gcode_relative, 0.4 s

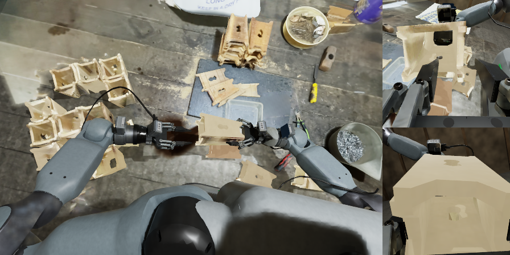R 258 118 317, -14 98 16, 96 18 -21, 74. L 205 242 355, 20 -96 -19, -94 -24 23, 45. Camera 86 226 1069, 21 2 -98, 21 -98 3

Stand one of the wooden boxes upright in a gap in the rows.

T1 G91 G1 X-0.7 Y0.8 Z0.3 A0.1 B0.0 C0.0 S32.7
T2 G91 G1 X-2.0 Y-0.4 Z-0.2 A-0.1 B0.0 C-0.1 S44.4
